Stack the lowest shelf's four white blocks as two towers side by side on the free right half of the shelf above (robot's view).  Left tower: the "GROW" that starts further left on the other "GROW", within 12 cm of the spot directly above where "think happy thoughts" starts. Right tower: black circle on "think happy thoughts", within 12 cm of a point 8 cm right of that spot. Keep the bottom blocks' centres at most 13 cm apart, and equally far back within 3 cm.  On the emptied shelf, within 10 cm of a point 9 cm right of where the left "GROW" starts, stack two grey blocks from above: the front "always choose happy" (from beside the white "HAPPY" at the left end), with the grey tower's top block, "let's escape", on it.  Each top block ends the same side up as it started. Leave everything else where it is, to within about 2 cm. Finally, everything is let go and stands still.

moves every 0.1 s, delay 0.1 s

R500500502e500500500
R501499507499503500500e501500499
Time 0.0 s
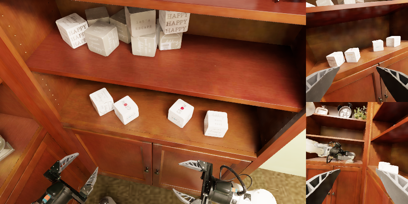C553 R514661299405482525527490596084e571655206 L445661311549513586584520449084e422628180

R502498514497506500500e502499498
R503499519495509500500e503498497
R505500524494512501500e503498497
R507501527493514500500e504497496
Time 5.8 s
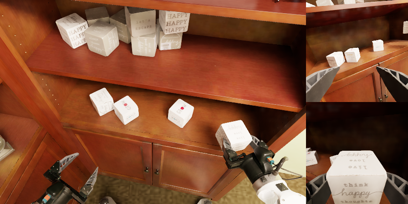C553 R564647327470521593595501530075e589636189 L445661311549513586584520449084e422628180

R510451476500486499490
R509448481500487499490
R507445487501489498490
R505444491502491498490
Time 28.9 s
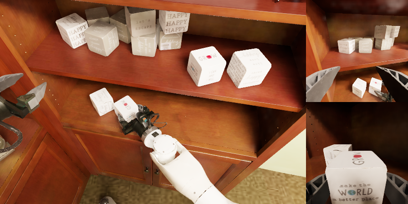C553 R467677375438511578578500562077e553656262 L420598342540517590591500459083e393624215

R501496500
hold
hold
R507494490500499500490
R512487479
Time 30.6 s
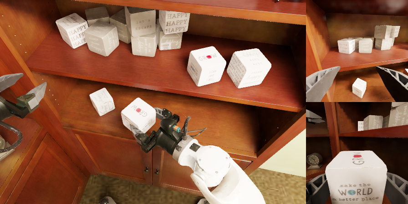C553 R486631336425510565566501576077e583655241 L420598342540517590591500459083e393624215

R525447488502497500490
R526445492502498501490
R529446499
R530447503e511487526
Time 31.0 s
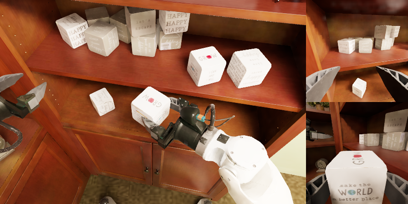C553 R496612331422510562562501578077e587652244 L420598342540517590591500459083e393624215

R532448508502504500490e512484530
R535450511502507499490
R536452514502510500490
R538455518502512501490e531466521
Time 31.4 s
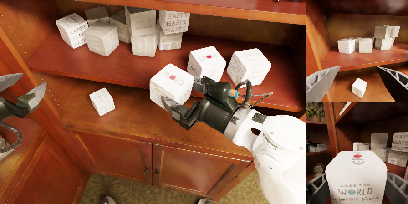C553 R509592334426509567567501574077e591646255 L420598342540517590591500459083e393624215

R535470520501513499490
R532479520501514499490
R526484517500512499490e513482507
R526490519500514499490e515482503
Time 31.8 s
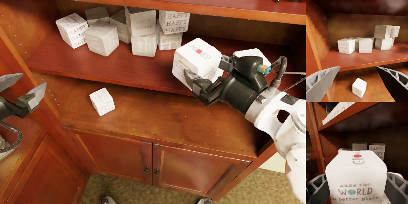C553 R522581341440509579580501561077e598637261 L420598342540517590591500459083e393624215

R528496523500515499490
R520500518500511500490
R517502520500510500490e511487499
R514504521500510500490e514482499
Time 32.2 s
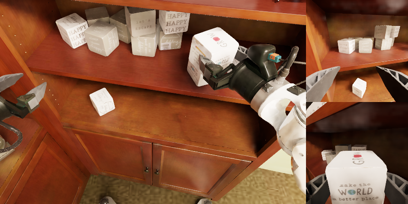C553 R532579349456509589589500545077e602632263 L420598342540517590591500459083e393624215

R515506520499509499490
R506504517499505499490
R501502516e507485505
R498502513500501500490e511482502
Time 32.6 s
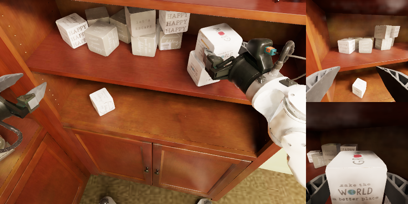C553 R536581358465510593594501535077e605627263 L420598342540517590591500459083e393624215

R500502511
R499501509500501500490
R499500506e506489501
R499502503e509487497
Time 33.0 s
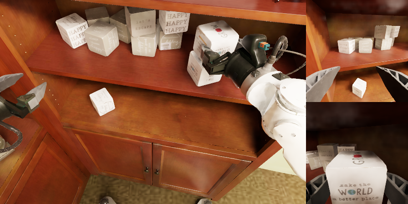C553 R535582361466510593594501534077e607623264 L420598342540517590591500459083e393624215

R502504502
R500505501
R500505501
R499506501e505494496
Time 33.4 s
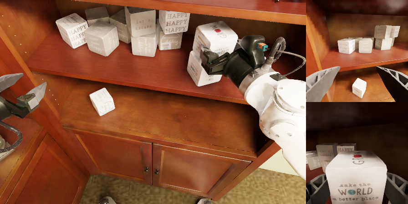C553 R536583362466510594594500534077e609621263 L420598342540517590591500459083e393624215

R500504501e506492497
hold
hold
hold
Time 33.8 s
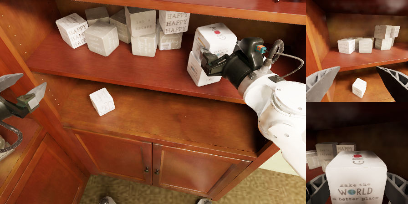C553 R536584362466510594594500534077e610619262 L420598342540517590591500459083e393624215

hold
R499501500500500500514
R499500500500500500508
R500500500500500500506
hold
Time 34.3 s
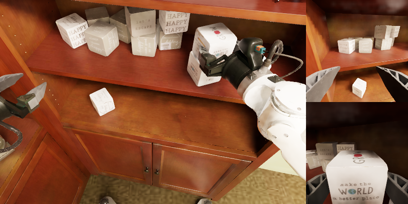C553 R536584362466510594594500534082e611619261 L420598342540517590591500459083e393624215

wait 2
R504499490
R507499479
R509500470500499499500
R510500466500497499500
